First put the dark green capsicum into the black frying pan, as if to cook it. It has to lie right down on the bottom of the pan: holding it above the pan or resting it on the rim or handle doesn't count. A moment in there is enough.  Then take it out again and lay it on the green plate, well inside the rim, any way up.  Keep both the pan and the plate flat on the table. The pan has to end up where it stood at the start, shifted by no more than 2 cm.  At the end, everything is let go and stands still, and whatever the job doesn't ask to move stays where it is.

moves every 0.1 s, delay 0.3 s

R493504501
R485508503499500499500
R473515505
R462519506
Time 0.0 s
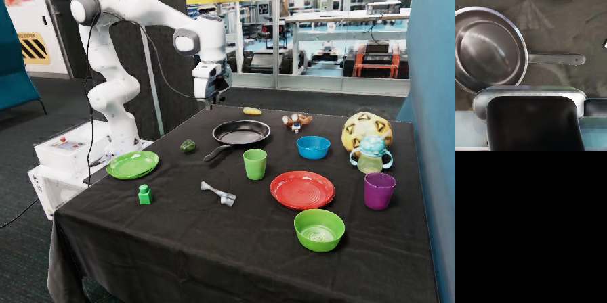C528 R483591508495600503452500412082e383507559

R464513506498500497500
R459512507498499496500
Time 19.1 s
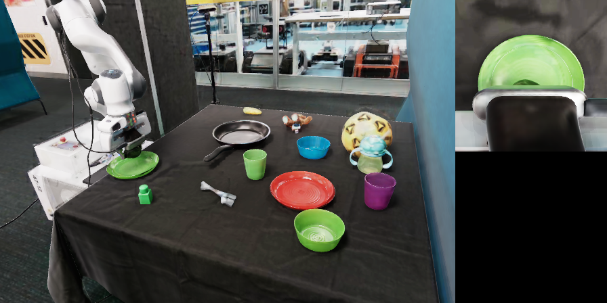C528 R404625488498600501450500413059e354509571

R498518503500498498490
R499517504500497497490
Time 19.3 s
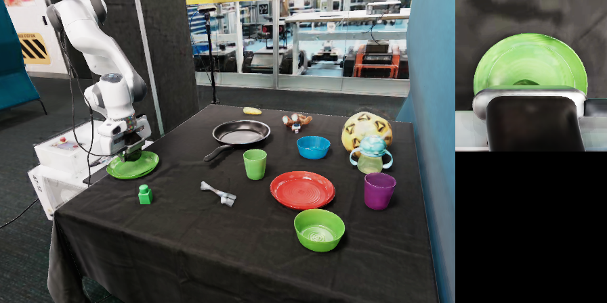C528 R404628488498600501450499414059e356508569

R500515504499497497490
R500514505499498497490
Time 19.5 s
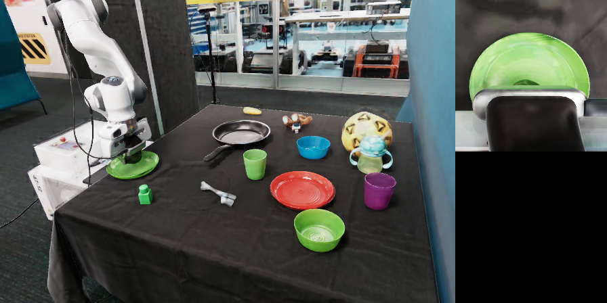C528 R404630488497600501450499414059e358508567

R501512505499498497490
R501510505500498497490
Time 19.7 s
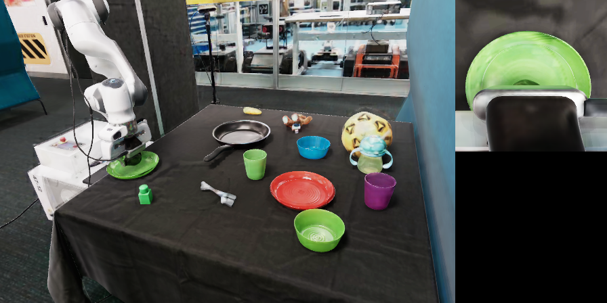C528 R403632487497600501450499413059e359508566

R501508505500498497490e495501496
R501507506500498497490e494501497
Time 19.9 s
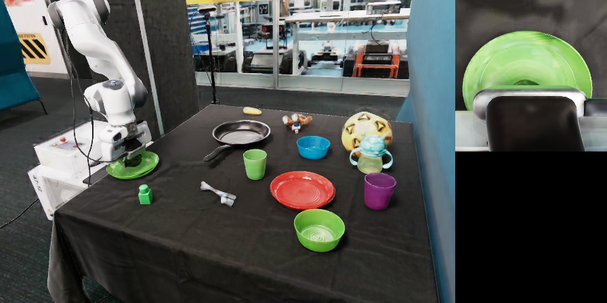C528 R403633487497600501450499413059e360507565

R502505505499498496490
R503504505499498496490
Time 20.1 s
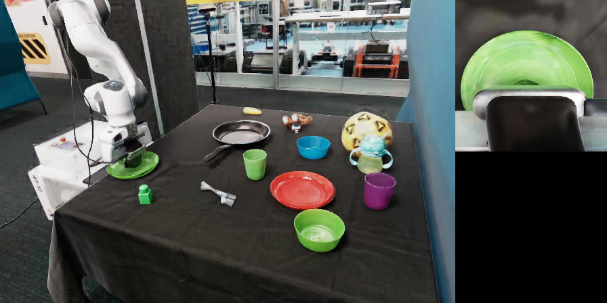C528 R403633487497600501450499413059e360507564

R503504505499498497490
R503504506499498497490
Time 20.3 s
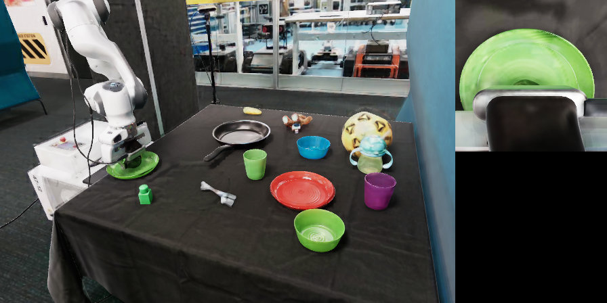C528 R403634487497600501450499413059e360507564

R503504506499498497490
R503504506499499497490
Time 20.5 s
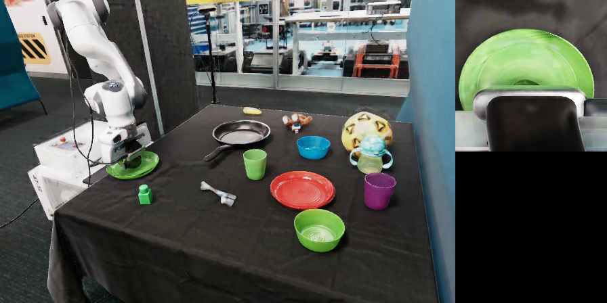C528 R403634487497600501450499413059e360507564

R503504506499499497490
R503504506499499497490
R503504506499499497490
R503504506499499497490
R502504506500499497490
R502503505
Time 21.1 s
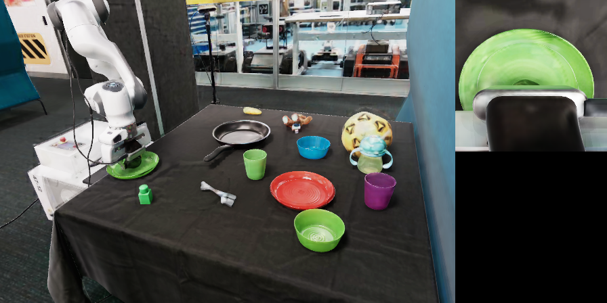C528 R403634487497600501451499413059e360507564

R501501503
R501500502
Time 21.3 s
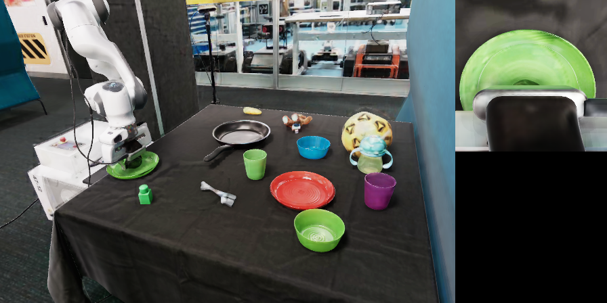C528 R403634488498600500451499413059e359507563

R501500502
R501500502500499499522
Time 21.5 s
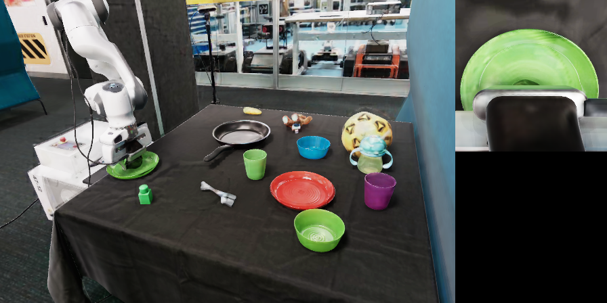C528 R403635488499600500451500413059e359507563

R501500502500499499522
R501500502500499499518
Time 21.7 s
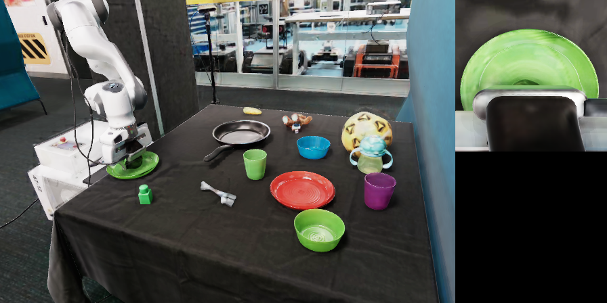C528 R403635488499600500451500413059e359507563

R500500502
hold
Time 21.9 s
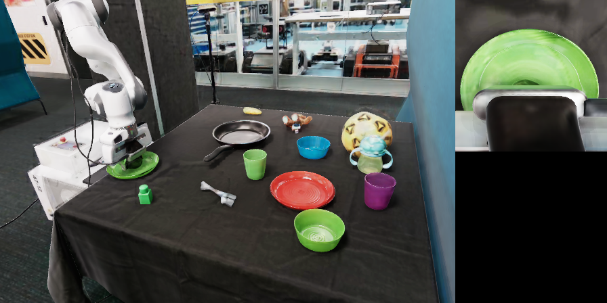C528 R403635488499600500451500413078e359507563

hold
hold
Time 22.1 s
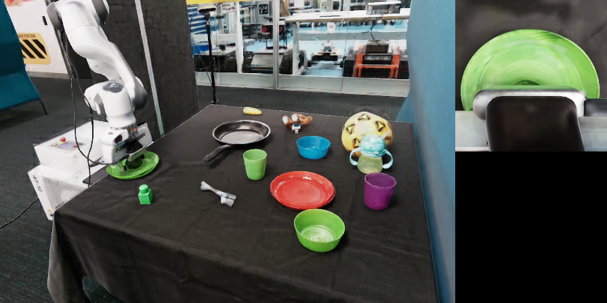C528 R404635488499600500451500413080e359507563

R500493501
R500487501
R500476501
R500465501
R500453501
R499444500
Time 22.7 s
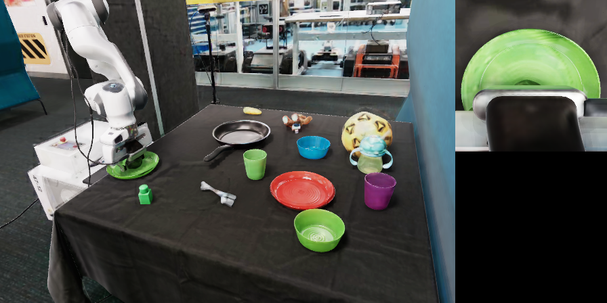C528 R404634488499600500451500413080e358508564

R498441500
R497441501
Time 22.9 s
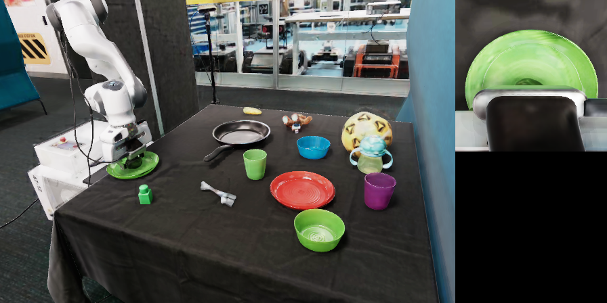C528 R404631489499600501452500412080e355508567

R497450502
R497459503
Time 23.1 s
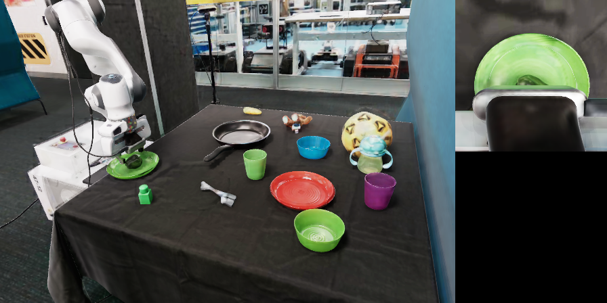C528 R404624488499600501452500412080e351510572

R498472503
R498482503
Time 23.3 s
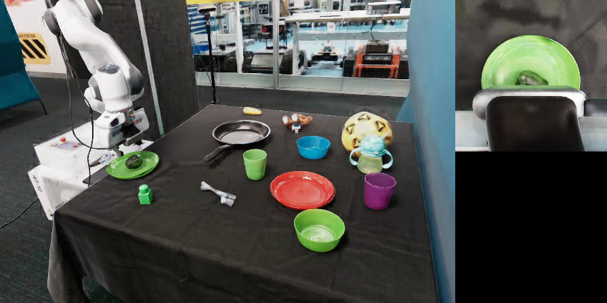C528 R404617488500600500453500412080e347512576

R498487503
R498489502
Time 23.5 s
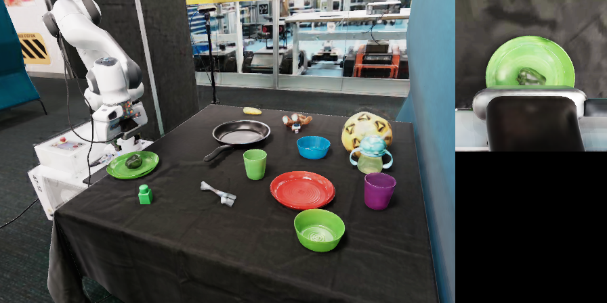C528 R404613488500600499453500412080e344513579

R498489502
R498489502
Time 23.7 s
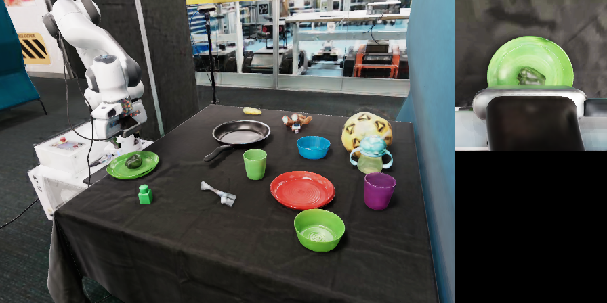C528 R404612488500600499453500412080e344514579

R498489502
R499489502
R499490502
R500493502
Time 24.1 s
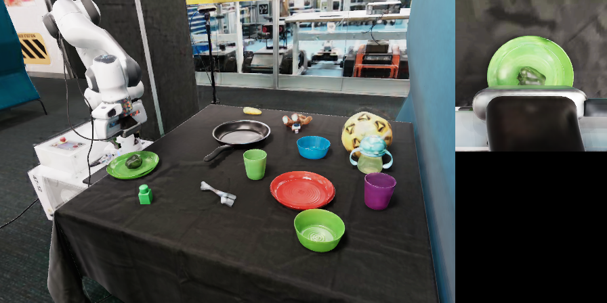C528 R404612488500600500453500412080e344514580

R501495503
R501496503
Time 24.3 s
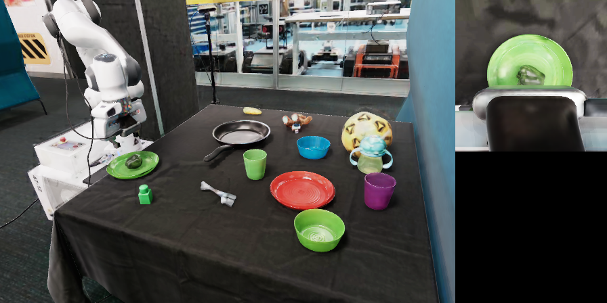C528 R403611488499600500453499412080e344514580

R501496503
R501496503
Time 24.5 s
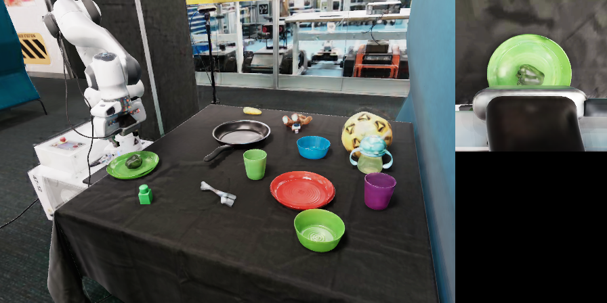C528 R403611488499600500452499412080e344514581

R502496502
R501497502
R501498501
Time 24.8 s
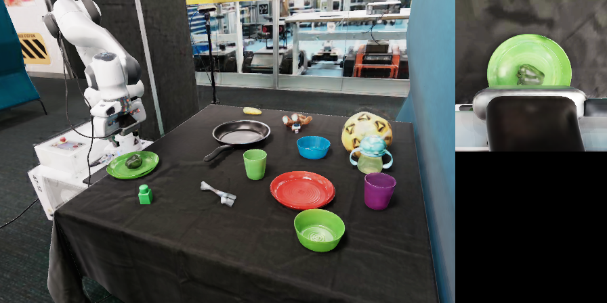C528 R403611488499600500452499412080e344514581

hold
hold
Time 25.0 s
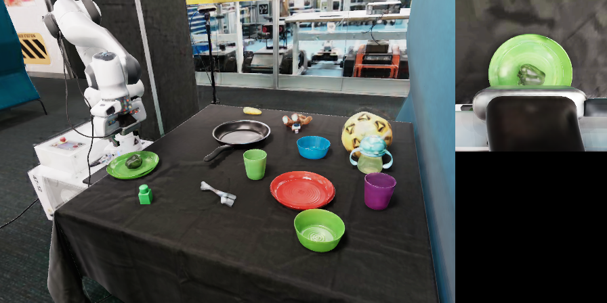C528 R403610488499600500452500412080e344514581

hold
hold
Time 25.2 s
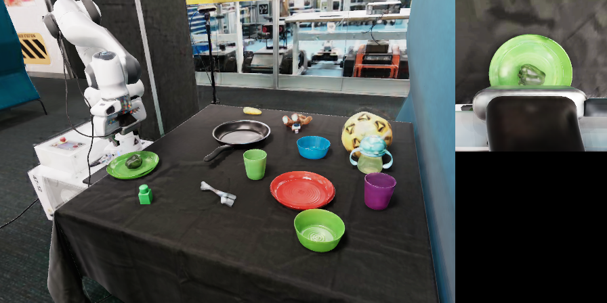C528 R404610488500600500452500412080e344514581

hold
hold
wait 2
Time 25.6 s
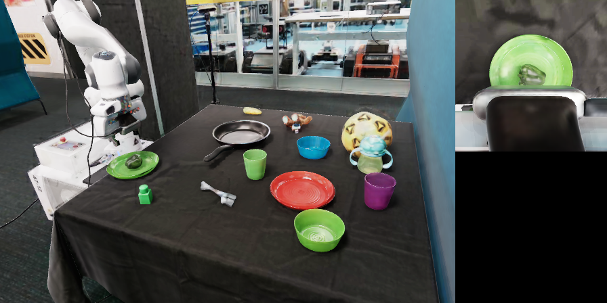C528 R404610489500600500452500413080e344514581

hold
hold
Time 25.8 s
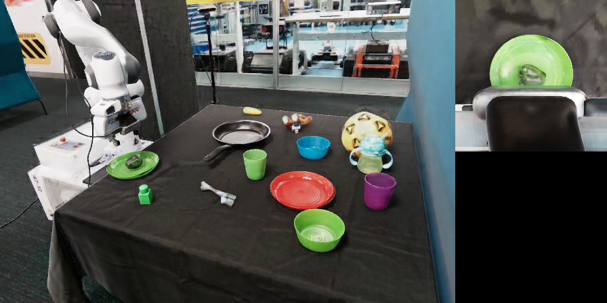C528 R404610489500600500451500413080e344514581

hold
hold
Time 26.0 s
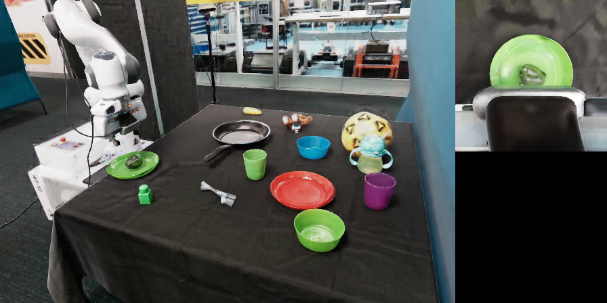C528 R404610489500600500451500413080e344514581

hold
hold
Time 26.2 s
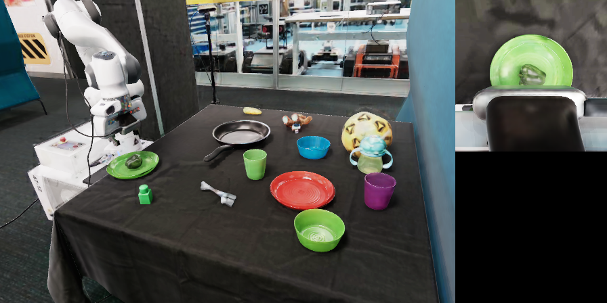C528 R404610489500600500451500413080e344514581

done
